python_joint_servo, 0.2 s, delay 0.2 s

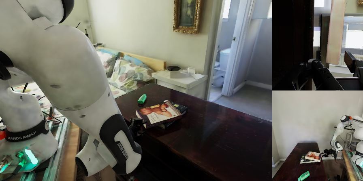R joints -66 51 31 -146 106 123 -108, 435 47 39, 76 62 -21, 16 13 98, 47. Camera 280 -536 520, 19 88 -43, 97 -24 -6
arm.servo_j([-1.152, 0.886, 0.544, -2.552, 1.842, 2.143, -1.884])
arm.gripper.move(0.047)

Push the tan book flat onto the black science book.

arm.servo_j([-1.195, 0.837, 0.518, -2.594, 1.772, 2.109, -1.857])
